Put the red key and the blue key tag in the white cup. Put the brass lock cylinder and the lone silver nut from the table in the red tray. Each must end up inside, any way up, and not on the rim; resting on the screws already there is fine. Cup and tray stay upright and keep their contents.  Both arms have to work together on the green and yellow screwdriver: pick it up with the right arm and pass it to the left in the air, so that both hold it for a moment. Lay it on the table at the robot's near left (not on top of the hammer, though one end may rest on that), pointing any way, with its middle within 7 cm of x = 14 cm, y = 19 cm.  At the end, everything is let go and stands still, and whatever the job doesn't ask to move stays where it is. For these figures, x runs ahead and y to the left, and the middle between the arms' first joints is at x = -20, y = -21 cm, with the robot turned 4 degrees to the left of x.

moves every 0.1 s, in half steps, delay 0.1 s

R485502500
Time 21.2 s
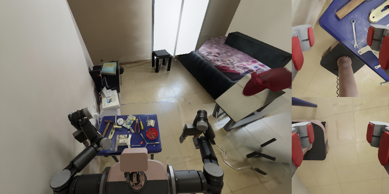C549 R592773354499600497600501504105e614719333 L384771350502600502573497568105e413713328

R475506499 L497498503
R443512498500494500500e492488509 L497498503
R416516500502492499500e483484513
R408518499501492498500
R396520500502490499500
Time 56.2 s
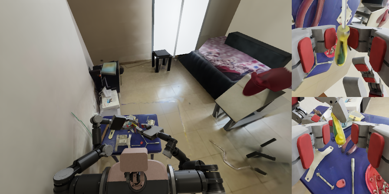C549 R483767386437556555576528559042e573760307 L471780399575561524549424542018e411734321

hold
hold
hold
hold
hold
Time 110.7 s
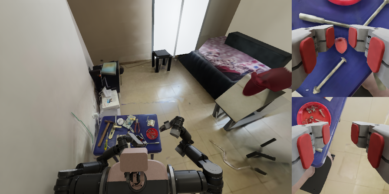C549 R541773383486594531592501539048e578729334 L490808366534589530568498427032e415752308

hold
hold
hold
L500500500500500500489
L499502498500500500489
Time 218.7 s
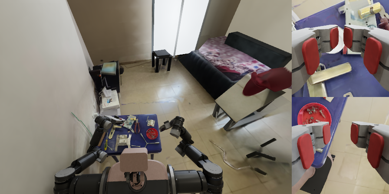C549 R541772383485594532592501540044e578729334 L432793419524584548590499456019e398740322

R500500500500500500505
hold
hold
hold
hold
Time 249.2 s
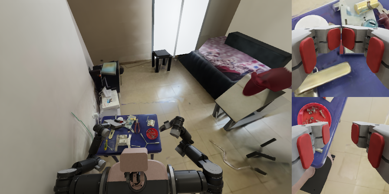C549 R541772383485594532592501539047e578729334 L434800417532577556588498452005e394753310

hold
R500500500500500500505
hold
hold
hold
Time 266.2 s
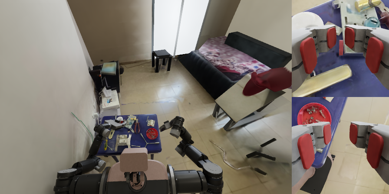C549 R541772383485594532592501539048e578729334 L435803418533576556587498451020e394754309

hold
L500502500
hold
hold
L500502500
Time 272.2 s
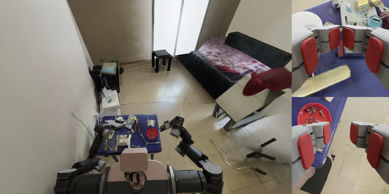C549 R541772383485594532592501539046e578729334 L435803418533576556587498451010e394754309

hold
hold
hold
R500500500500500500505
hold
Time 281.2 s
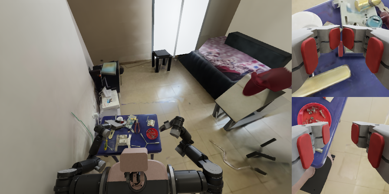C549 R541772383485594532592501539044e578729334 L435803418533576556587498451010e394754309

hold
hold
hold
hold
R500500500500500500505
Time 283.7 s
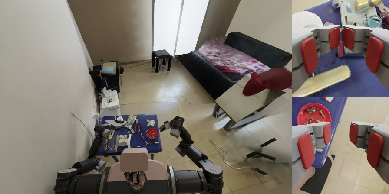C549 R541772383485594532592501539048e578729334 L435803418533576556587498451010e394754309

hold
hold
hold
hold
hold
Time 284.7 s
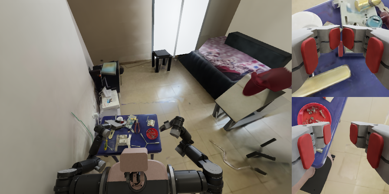C549 R541772383485594532592501539044e578729334 L435803418533576556587498451010e394754309

hold
hold
hold
R500500500500500500505
hold
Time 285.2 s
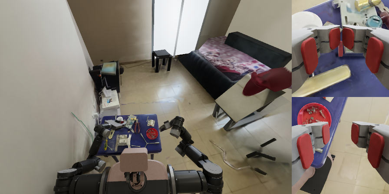C549 R541772383485594532592501539048e578729334 L435803418533576556587498451010e394754309

hold
hold
hold
hold
hold
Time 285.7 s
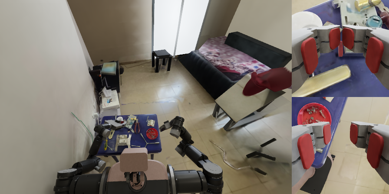C549 R541772383485594532592501539045e578729334 L435803418533576556587498451010e394754309

hold
hold
hold
R502500499500500500506
hold
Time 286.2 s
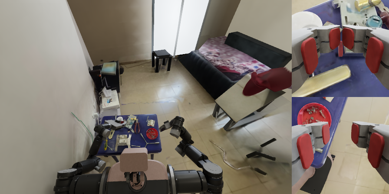C549 R541772383485594532592501539048e578729334 L435803418533576556587498451010e394754309

hold
hold
hold
hold
hold
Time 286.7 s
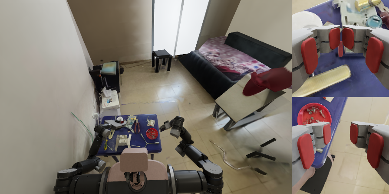C549 R541772383485594532592501539047e578729334 L435803418533576556587498451010e394754309

hold
hold
hold
R500500500500500500505
hold
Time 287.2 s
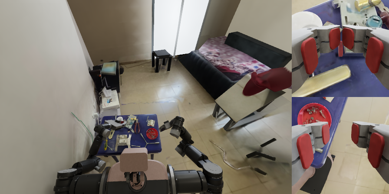C549 R541772383485594532592501539048e578729334 L435803418533576556587498451010e394754309

L500498500
L500496500
hold
L500496500
L500496500
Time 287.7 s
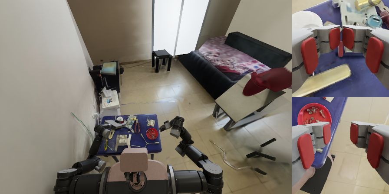C549 R541772383485594532592501539045e578729334 L435803418533576556587498451010e394754309

L501496502
L501494502
L500494500
R500500500500500500505 L500496500
L500496500
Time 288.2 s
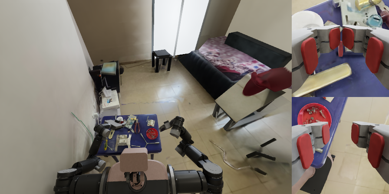C549 R541772383485594532592501539047e578729334 L434803418532577555587498451010e394754309

hold
R500500500500500500505
hold
hold
hold
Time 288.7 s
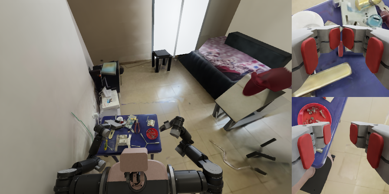C549 R541772383485594532592501539047e578729334 L434803418532577555587498451010e394754309

hold
hold
hold
R500500500500500500505
hold
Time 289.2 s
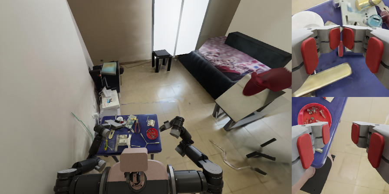C549 R541772383485594532592501539048e578729334 L434803418532577555587498451010e394754309

hold
R500500500500500500505
hold
hold
R500500500500500500505
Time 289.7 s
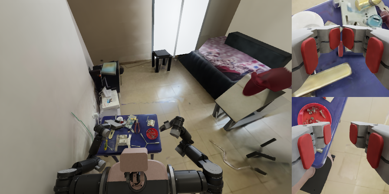C549 R541772383485594532592501539047e578729334 L434803418532577555587498451010e394754309

hold
hold
hold
hold
hold
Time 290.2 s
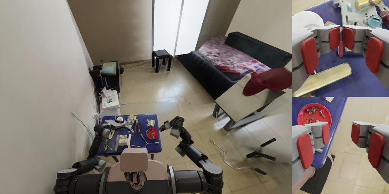C549 R541772383485594532592501539046e578729334 L434803418532577555587498451010e394754309

hold
R500500500500500500505
hold
hold
R500500500500500500505
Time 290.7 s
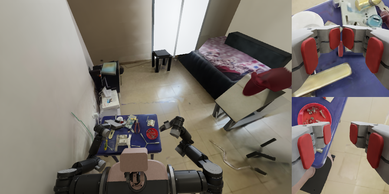C549 R541772383485594532592501539048e578729334 L434803418532577555587498451010e394754309

hold
hold
hold
hold
hold
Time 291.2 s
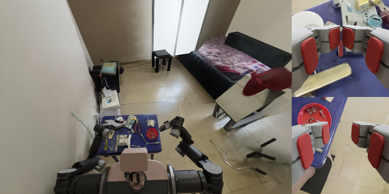C549 R541772383485594532592501539047e578729334 L434803418532577555587498451010e394754309

hold
R500500500500500500505
hold
hold
hold
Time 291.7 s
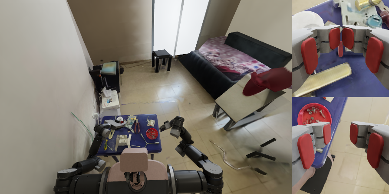C549 R541772383485594532592501539046e578729334 L434803418532577555587498451010e394754309

hold
hold
hold
R500500500500500500505
hold
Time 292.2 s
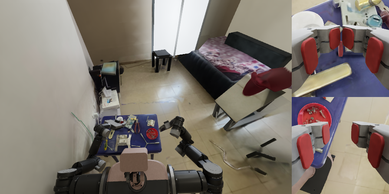C549 R541772383485594532592501539047e578729334 L434803418532577555587498451010e394754309

hold
R500500500500500500505
hold
hold
hold
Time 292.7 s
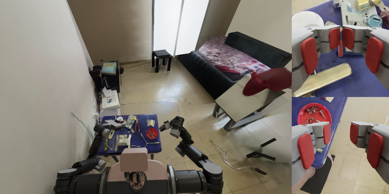C549 R541772383485594532592501539044e578729334 L434803418532577555587498451010e394754309

hold
hold
hold
R500500500500500500505
hold
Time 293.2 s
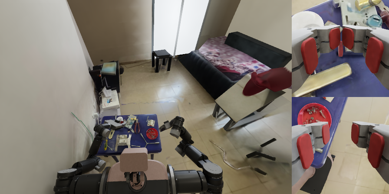C549 R541772383485594532592501539047e578729334 L434803418532577555587498451010e394754309

hold
hold
hold
hold
hold
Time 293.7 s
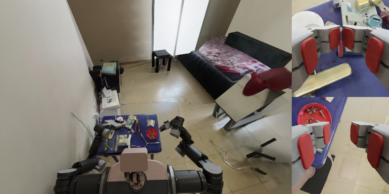C549 R541772383485594532592501539043e578729334 L434803418532577555587498451010e394754309

R500500500500500500505
hold
hold
R500500500500500500505
hold
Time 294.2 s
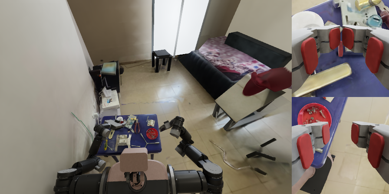C549 R541772383485594532592501539047e578729334 L434803418532577555587498451010e394754309

hold
hold
hold
hold
hold
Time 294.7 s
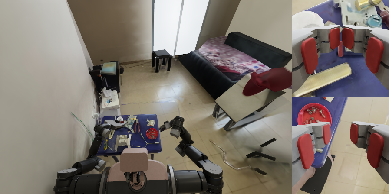C549 R541772383485594532592501539043e578729334 L434803418532577555587498451010e394754309

R500500500500500500505
hold
hold
R500500500500500500505
hold
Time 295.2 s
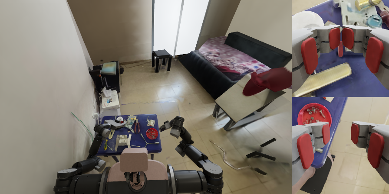C549 R541772383485594532592501539048e578729334 L434803418532577555587498451010e394754310

hold
L500492500
L500484500
L501466502
L501452502
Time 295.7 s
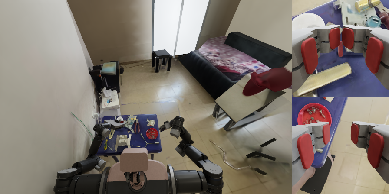C549 R541772383485594532592501539044e578729334 L434800418532577555587499451010e394753311

R500500500500500500505 L498446507
L495448510
L484466524
L475484535
R500500500500500500505 L467496543
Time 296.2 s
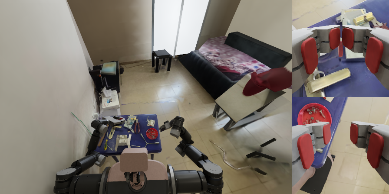C549 R541772383485594532592501539048e578729334 L432789422533577555587498451010e393746317

L465498548
L465502544
R500500500500500500505 L469504541
L480510525
L492514509
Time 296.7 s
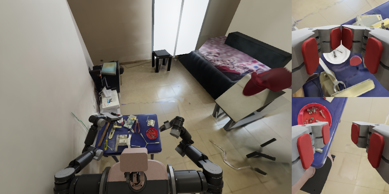C549 R541772383485594532592501539043e578729334 L424790433533576556587498451010e388740322

L498510501
hold
hold
hold
R500500500500500500505
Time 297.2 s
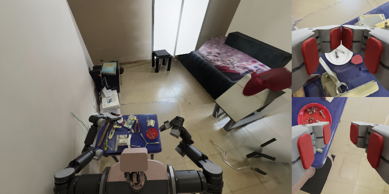C549 R541772383485594532592501539046e578729334 L424791433533576556587498451010e388740322

hold
hold
R500500500500500500505
hold
hold
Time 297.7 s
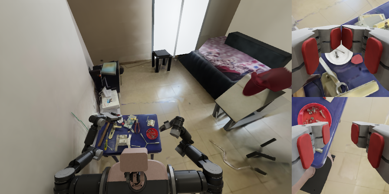C549 R541772383485594532592501539043e578729334 L424791433533576556587498451010e388740322

hold
hold
hold
hold
R500500500500500500505
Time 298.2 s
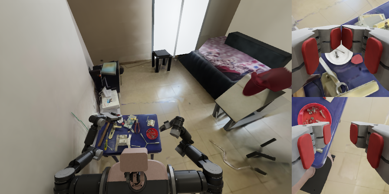C549 R541772383485594532592501539048e578729334 L424791433533576556587498451010e388740322

hold
hold
hold
hold
hold
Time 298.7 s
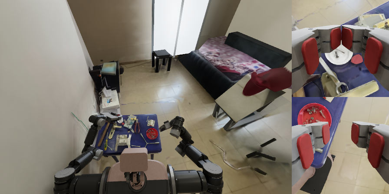C549 R541772383485594532592501539043e578729334 L424791433533576556587498451010e388740322

hold
hold
hold
hold
R500500500500500500505
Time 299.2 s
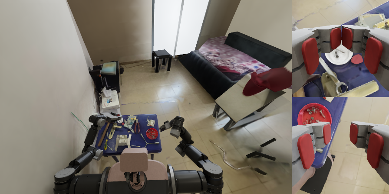C549 R541772383485594532592501539048e578729334 L424791433533576556587498451010e388740322

hold
hold
R500500500500500500505
hold
hold
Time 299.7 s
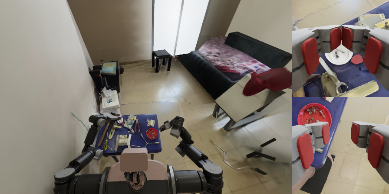C549 R541772383485594532592501539045e578729334 L424791433533576556587498451010e388740322

hold
hold
hold
hold
R498500501500500500505
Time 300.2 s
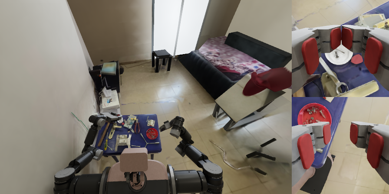C549 R541772383485594532592501539046e578729334 L424791433533576556587498451010e388740322

hold
hold
R500500500500500500505
hold
hold
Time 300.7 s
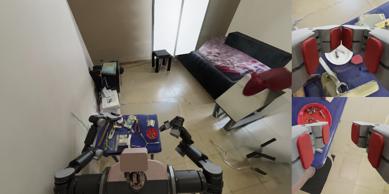C549 R541772383485594532592501539046e578729334 L424791433533576556587498451010e388740322

hold
hold
hold
hold
R500500500500500500505
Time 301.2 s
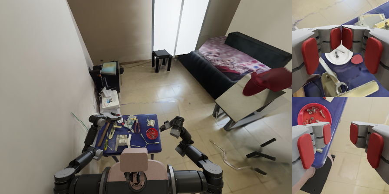C549 R541772383485594532592501539046e578729334 L424791433533576556587498451010e388740322

hold
hold
hold
hold
hold
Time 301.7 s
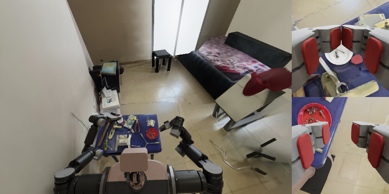C549 R541772383485594532592501539047e578729334 L424791433533576556587498451010e388740322

hold
R500500500500500500505
hold
hold
hold
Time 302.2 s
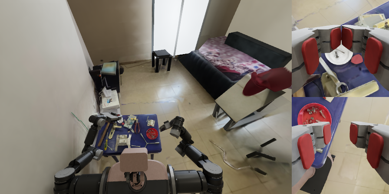C549 R541772383485594532592501539048e578729334 L424791433533576556587498451010e388740322

hold
hold
hold
hold
hold
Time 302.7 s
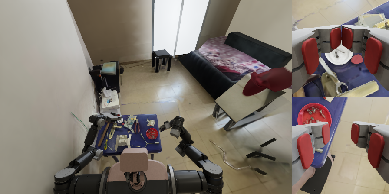C549 R541772383485594532592501539047e578729334 L424791433533576556587498451010e388740322

hold
R500500500500500500505
hold
hold
hold
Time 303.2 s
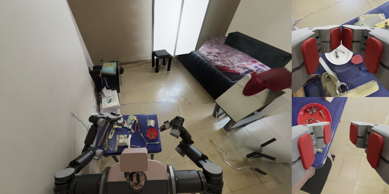C549 R541772383485594532592501539047e578729334 L424791433533576556587498451010e388740322

hold
hold
hold
hold
hold
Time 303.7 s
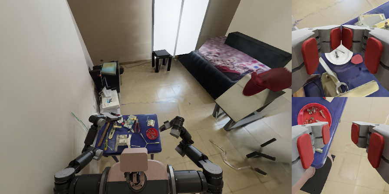C549 R541772383485594532592501539044e578729334 L424791433533576556587498451010e388740322

hold
R502500499500500500505
hold
hold
R500500500500500500505
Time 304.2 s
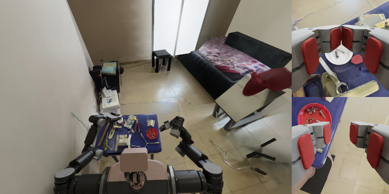C549 R541772383485594532592501539047e578729334 L424791433533576556587498451010e388740322

hold
hold
hold
hold
hold
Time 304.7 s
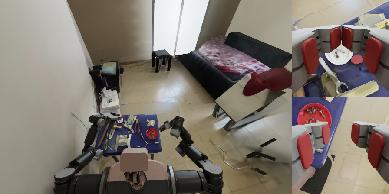C549 R541772383485594532592501539048e578729334 L424791433533576556587498451010e388740322

hold
hold
hold
hold
hold
